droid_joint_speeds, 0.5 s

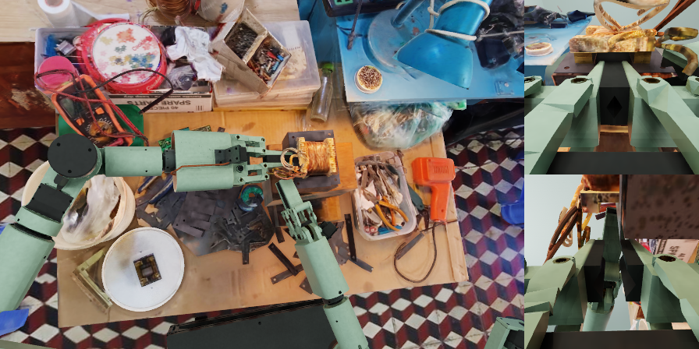R joints 118 -96 -143 -82 115 -56 -4, 508 -24 265, 97 25 0, 0 1 -100, 12. L joints 35 86 -58 -47 -113 61 83, 559 -29 262, -7 -98 -21, -100 7 1, 0. Camera 440 129 907, 15 -17 -97, -15 -98 15

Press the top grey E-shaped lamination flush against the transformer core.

[-0.03, 0.01, -0.02, -0.06, -0.01, -0.03, -0.02, 0.81, 0.01, -0.04, -0.01, -0.03, -0.01, 0.02, -0.01, 1.00]
